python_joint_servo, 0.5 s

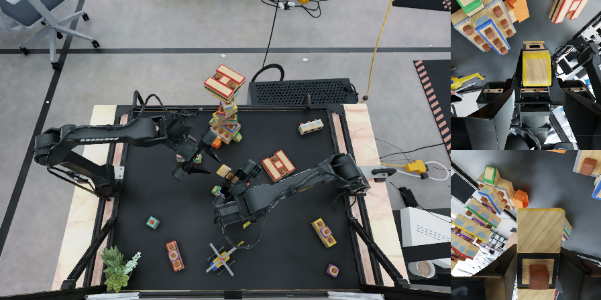R joints 18 123 103 -61 56 -135, 3 5 152, 76 34 -56, -62 63 -47, 31. L joints 14 80 62 -24 28 -121, 11 59 213, -31 -75 -59, 61 -63 47, 44. Camera -295 17 1010, 41 0 -91, 0 -100 0
right.servo_j([0.318, 2.148, 1.800, -1.065, 0.971, -2.365])
right.gripper.move(0.031)
left.servo_j([0.246, 1.405, 1.081, -0.411, 0.492, -2.104])
left.gripper.move(0.044)

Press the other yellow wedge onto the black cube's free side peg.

right.servo_j([0.295, 1.940, 1.490, -1.007, 0.663, -2.051])
right.gripper.move(0.000)
left.gripper.move(0.045)
